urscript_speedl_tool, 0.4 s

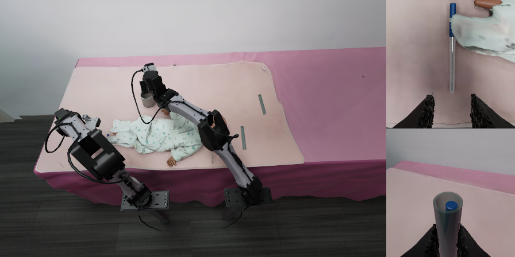R -231 731 716, -45 30 84, 89 12 44, 18. L -449 848 421, 0 98 19, 100 -1 5, 33. Camera 941, 0 86 51, 100 0 0

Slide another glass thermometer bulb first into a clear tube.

speedl(in_tool([-0.100, 0.012, 0.048, 0.00, 0.00, 0.01]), a=5) # right
rq_move(226) # right
speedl(in_tool([0.029, -0.040, 0.047, 0.17, 0.17, 0.05]), a=5) # left
rq_move(163) # left
